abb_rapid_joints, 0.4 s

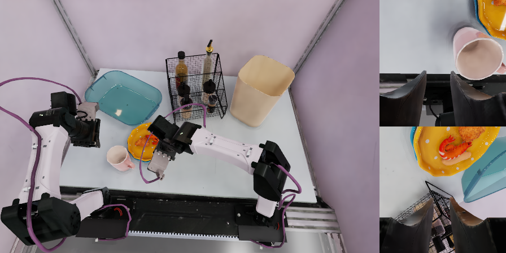R joints 62 107 89 -45 4 -102, 252 86 144, 27 38 -88, 23 86 45, 19. L joints 15 67 66 -70 6 14, 203 351 175, 35 -3 -94, -2 -100 3, 30. Camera -114 -8 864, 51 0 -86, 4 -100 2
T_ROB_R: MoveAbsJ [62.3,106.7,89.0,-45.0,3.8,-101.7], vmax, fine, tool0;
T_ROB_R: g_MoveTo 19.0;
T_ROB_L: MoveAbsJ [15.1,67.0,65.6,-70.4,6.2,14.0], vmax, fine, tool0;
T_ROB_L: g_MoveTo 29.6;

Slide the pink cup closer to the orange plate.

T_ROB_R: g_MoveTo 19.8;
T_ROB_L: MoveAbsJ [15.9,67.9,66.0,-71.7,8.5,16.7], vmax, fine, tool0;
T_ROB_L: g_MoveTo 29.9;
